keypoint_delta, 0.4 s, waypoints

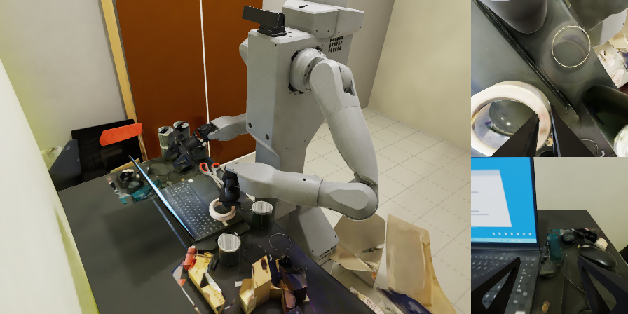R -293 825 1182, -76 36 -55, -58 1 81, 89. L -7 908 952, 3 98 18, 99 -1 -10, 17. Camera 970, 0 56 83, 100 0 0

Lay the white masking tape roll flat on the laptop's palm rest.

L492511492480501503514500500
